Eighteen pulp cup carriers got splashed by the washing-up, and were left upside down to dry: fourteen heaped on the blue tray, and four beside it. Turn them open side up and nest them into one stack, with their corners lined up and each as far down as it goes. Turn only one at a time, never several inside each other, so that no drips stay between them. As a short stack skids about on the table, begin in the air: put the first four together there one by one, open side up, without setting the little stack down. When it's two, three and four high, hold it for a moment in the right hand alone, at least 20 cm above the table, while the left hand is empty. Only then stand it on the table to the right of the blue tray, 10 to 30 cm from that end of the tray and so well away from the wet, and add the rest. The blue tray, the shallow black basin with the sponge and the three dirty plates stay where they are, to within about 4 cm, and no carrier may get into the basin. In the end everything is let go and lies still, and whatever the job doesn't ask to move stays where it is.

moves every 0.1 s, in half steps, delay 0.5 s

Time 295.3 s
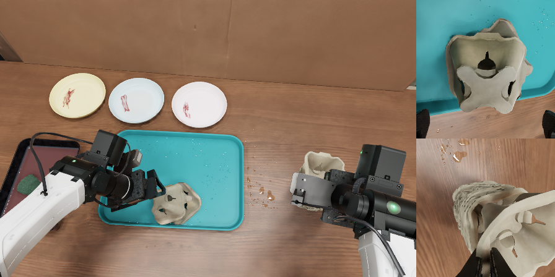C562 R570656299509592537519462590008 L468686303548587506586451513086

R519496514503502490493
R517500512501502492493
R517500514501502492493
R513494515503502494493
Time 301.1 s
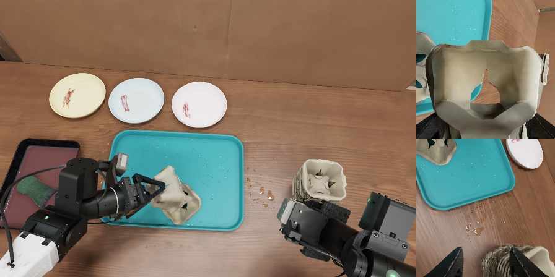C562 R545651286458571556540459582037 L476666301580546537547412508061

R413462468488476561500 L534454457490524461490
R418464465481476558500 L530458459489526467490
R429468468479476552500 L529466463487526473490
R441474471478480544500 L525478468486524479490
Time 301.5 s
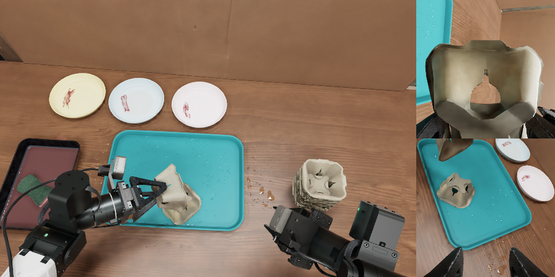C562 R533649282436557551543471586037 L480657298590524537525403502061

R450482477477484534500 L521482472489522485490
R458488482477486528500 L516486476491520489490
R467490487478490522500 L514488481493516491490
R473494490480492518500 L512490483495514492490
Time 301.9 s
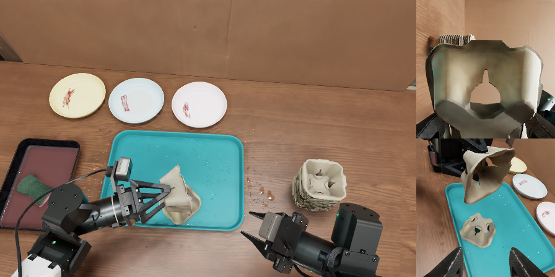C562 R520645279419540542537480591037 L484648293596504529505400498061

R475494490483492516500 L513492485495514494490
R477494492485492513500 L511492487498512496490
R479496492487494513500 L511490487498512496490
R481496494489494511500 L511488487499512494490
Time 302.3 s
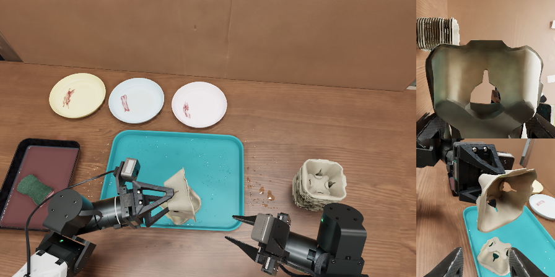C562 R513644277411531534532489594037 L486645291598496521496400499061

R487498493489496509500 L509492491500510496490
R494498497490498505500 L505498493498508500490
R496498498492498505500 L503500494
R496498498 L503498494
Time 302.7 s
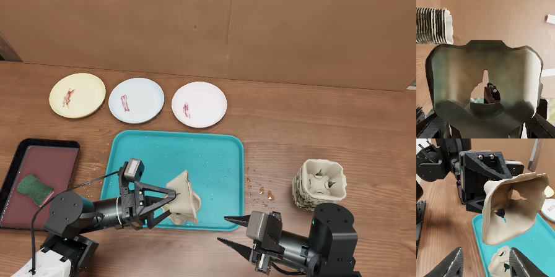C562 R510644276408527529529494596037 L488643289598493517493400501061

R496498498 L504498496
R498498498 L504496496
L504498498
L502496498
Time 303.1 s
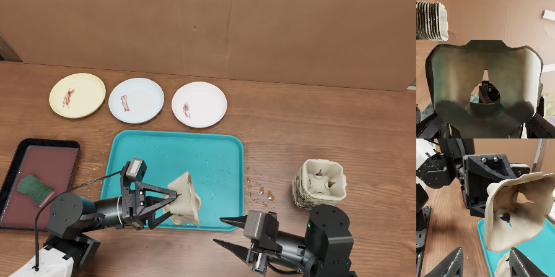C562 R508644276407526528528498596037 L488643288599492515491400501061

L502494500
L502494502
L502494502
L500494502
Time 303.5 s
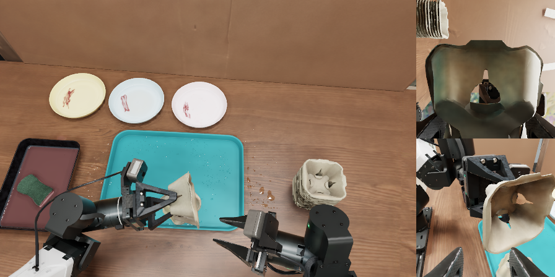C562 R508644276407525527528499596037 L488643288599492513492400502061

L500494504
L500494504
L500496502
hold
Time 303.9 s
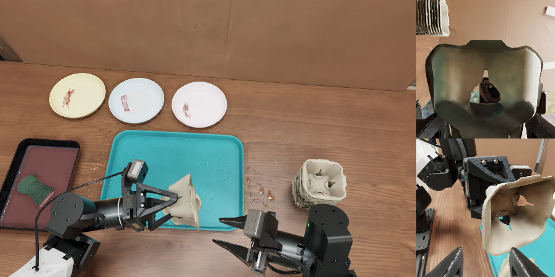C562 R508644275407525526527500596037 L488643287599492512492400502061

hold
hold
R475506510502502498500
R450514521
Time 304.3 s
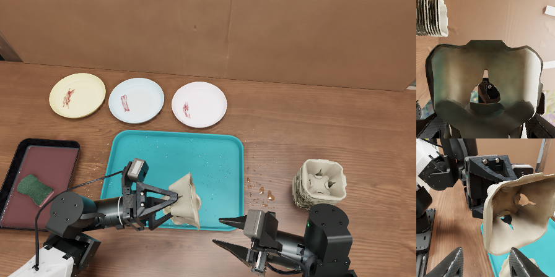C562 R508644275407525526527501596037 L489642288599492512492400501061

R448528523494506499500
R461540530484514498500
R475532528486516495500
R480524524489514495500
R490518517494512497500
R497514512496510496500
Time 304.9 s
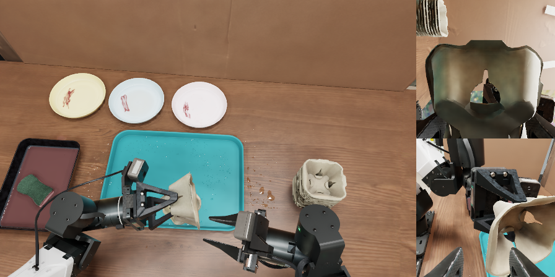C562 R501643277405522522521493597037 L489642288599492512492400501061

R501512508496510496500
R503510506496508498500
R502510504496506498462
R500512504496504498462
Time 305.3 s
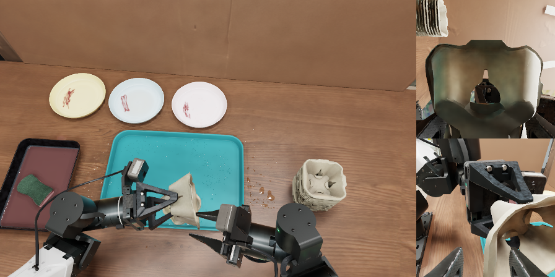C562 R496645279406524524525497597037 L489642288599492512492400501061

R500508504498504498488
R500506502500502498492
R500506500500500498492
R500506498500500498492
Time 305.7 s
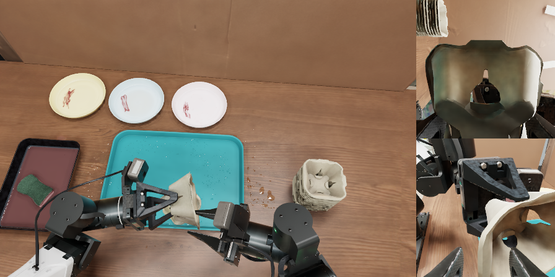C562 R496647280407525526527499596012 L489642288599492512492400501061

R500504498
R500506498
R500506498 L478504498498496500526
R500506498 L456508498498492502526
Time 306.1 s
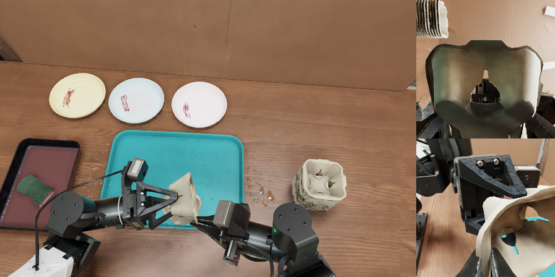C562 R496647280407525527528500596008 L489643288599492513492400501061

R525504506501500490492 L447526515495480511521
R551492513504502482492 L455552530490472519500
R570474522512502473492 L464558546497468528500
R571446528527494469492 L469554553505464534500
R571444532535490465492 L474538563516466541500
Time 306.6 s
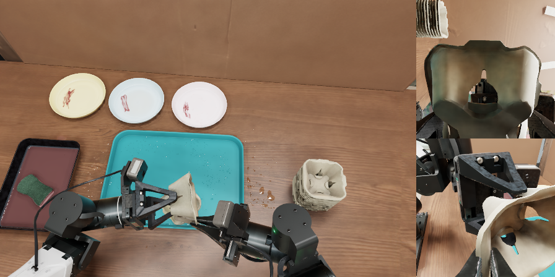C562 R496649280408527527529501596008 L486641288599491515491400499085

R573452533536488460492 L474524569522470544500
R576458537538488458492 L474524569523476548500
R578462543538490454492 L474530569521480552500
R582468545536492452492 L476536565517484555500
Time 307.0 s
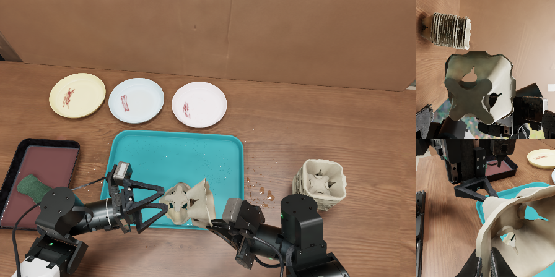C562 R508654280416546527535509593008 L481653293596509527505401515085

R588476544529494449492 L476536563515490557500
R592480544525496447492 L478536560513494557500
R594482543521498448492 L479534556513500557500
R596484541519500448492 L481534552511506557500
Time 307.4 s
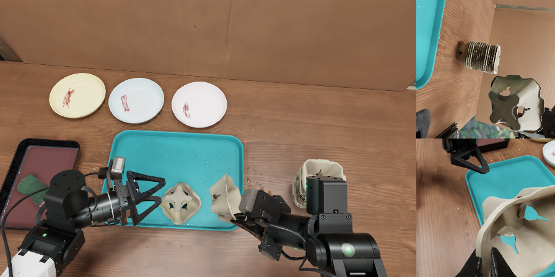C562 R520651283427563526533501594008 L478659300588531537527405516085

R596486539515500446492 L481536550509510557500
R598486537513502447492 L480536548507514556500
R600484537511504447492 L480536546505516556500
R602486535509504447492 L480534544503518554500
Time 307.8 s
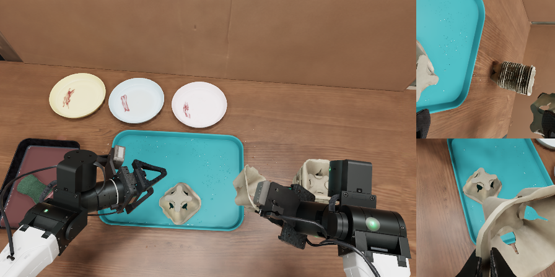C562 R534650288444578528530487595008 L476665308575554539551416518085

R604486535509506447492 L482534544501522554500
R603486533509506447492 L482536542501524552500
R606484536509506447492 L482538542499526550500
R606484536509508445492 L479538538497528551500
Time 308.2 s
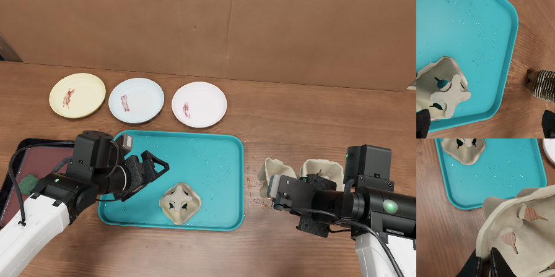C562 R547650293466589531525477594008 L473671314560573533573433517085

R608486536509508445492 L479536538495530549500
R591506528508508453492 L481536536494532547500
R574524519504508461492 L483534532496530541500
R553538505499506472492 L484530526497526534500
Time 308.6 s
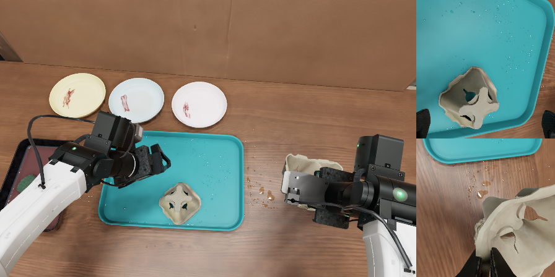C562 R560651297490594531519471594008 L471677319543587523588454510085

R536520501500506482492 L484530524493528535500
R522500500503504490492 L484532524489532537500
R516488504506504495492 L488530519493526529500
R513486505506502497492 L489532515496520522500
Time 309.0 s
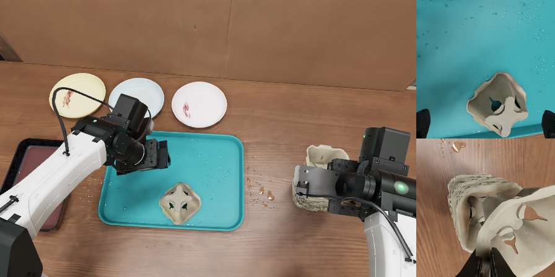C562 R572653302513593535513463592008 L469682324526596512597474499085

R511486505506502497492 L489528509496516518500
R511486505506502497492 L491530507496514516500
R511486505506502497492 L492532503495512514500
R509486505506502499492 L494532501495512514500
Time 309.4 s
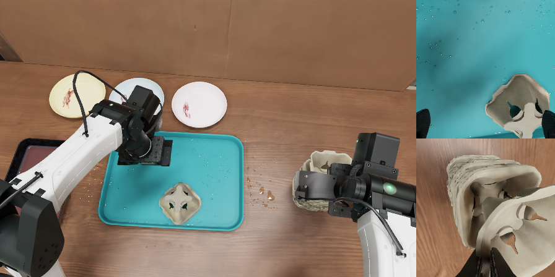C562 R575657302519593532511465593008 L468685327513599504598488488085

R504488504 L494530503495510514500
R502488504 L494530503495510513500
R500488504 L494524501495508511500
R500488504 L494518501497506508500
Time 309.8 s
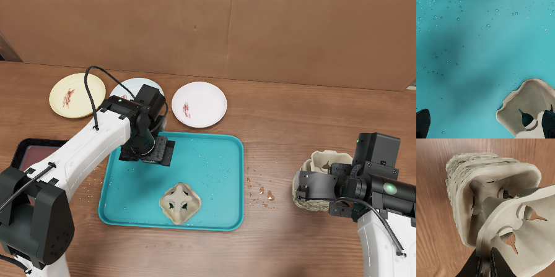C562 R576657302520592533511465593008 L467688328508600502598493482085

R500490504 L494514501497504508500
R500492502 L496512500497504508500
R500496502 L496512500497504508500
L496514498497504506500
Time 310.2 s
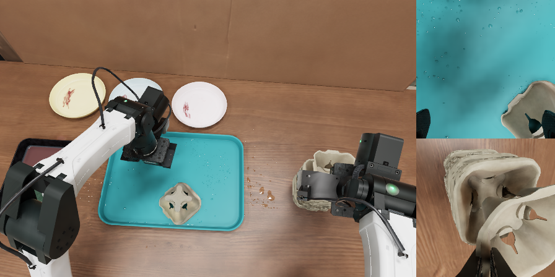C562 R577657302520592533512464593008 L467691328505600501598495479085

L496512498499504506500
L496508498
L498504498
L498504498
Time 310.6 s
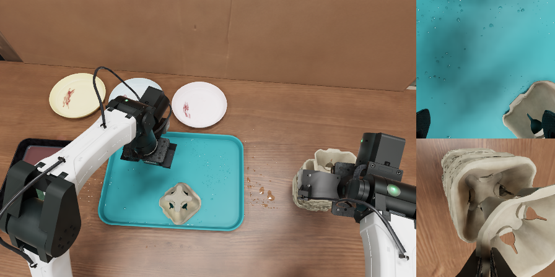C562 R577655302521592534512463592008 L467691328504600500598496478085

L498504498
hold
hold
hold
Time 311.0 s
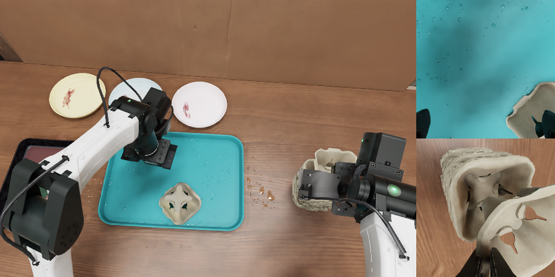C562 R577655302521591535512463592008 L466692328502600500597499477085

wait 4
L514494479498514500500
L530488459498528500500
L543480444498540500500
L547466439502544498500
L547452443506546495500
L545446448508546495500
L531456467508532495500
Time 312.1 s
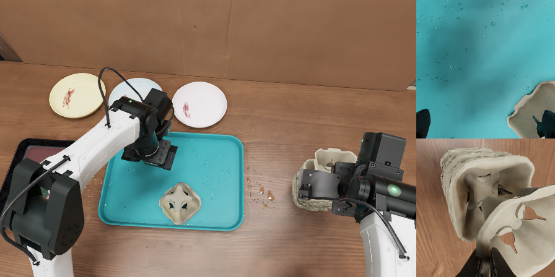C562 R577655302521591535512463592008 L468693326500600498596499472085

L525464468506528495500
L521470468504526496500
L523468466504526496500
L520468476506522495500
